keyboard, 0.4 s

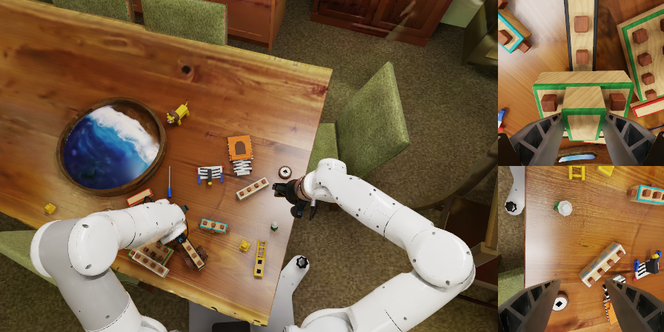R 106 1114 385, -33 93 17, -93 -36 13, 44. L -283 1170 322, -18 95 26, -80 2 -61, 31. Camera 1285, -1 91 41, 100 1 0

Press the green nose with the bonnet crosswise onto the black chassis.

L> a1 f7 s2 x13
